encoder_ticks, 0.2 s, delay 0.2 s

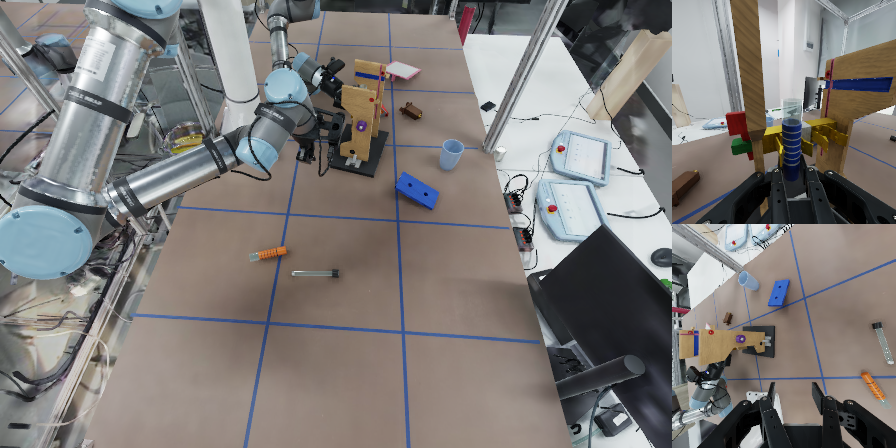R joints 62 -111 137 -57 140 72, 315 -418 343, 10 44 -89, -19 -87 -46, 58. L joints -12 -124 -81 -173 -47 -24, 445 -3 176, 80 -55 -26, -57 -82 0, 26. Camera 414 -1141 1008, -3 58 -82, 100 6 0
2750,790,3605,1397,3643,2867,58,1914,641,1130,83,1516,1770,26

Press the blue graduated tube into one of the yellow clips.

2750,790,3605,1397,3643,2867,58,1911,638,1133,80,1515,1770,4
